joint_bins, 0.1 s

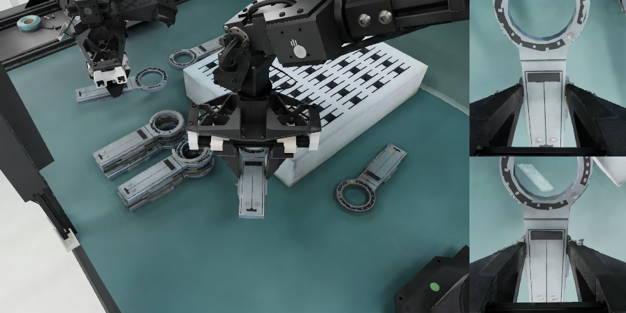R joints 16 2 26 -1 63 57, -87 -145 95, 1 -2 -100, 76 -65 2, 32. L joints -24 5 27 0 58 -94, -141 158 69, 1 3 -100, -35 -94 -3, 32. Camera -301 -386 510, 39 51 -77, 79 -62 -1

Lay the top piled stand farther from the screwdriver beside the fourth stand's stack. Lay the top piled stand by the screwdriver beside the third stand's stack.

134 135 122 128 127 166 0 125 134 127 128 124 110 0
